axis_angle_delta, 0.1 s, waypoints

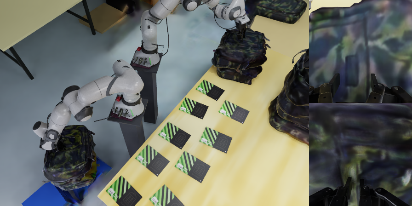R -523 -539 -140, 17 3 -98, -39 92 -4, 17. L 704 537 251, 35 -12 -93, -28 -96 1, 59. Camera 411 -1104 1517, -17 56 -81, 97 24 -4

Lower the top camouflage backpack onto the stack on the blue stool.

right position: -1.5 0.1 -2.5; rotation: 0.91 -0.38 -0.18 3.1; gripper: 0.0
left position: 1.6 0.6 -1.7; rotation: 0.56 -0.14 -0.82 0.8; gripper: 6.0
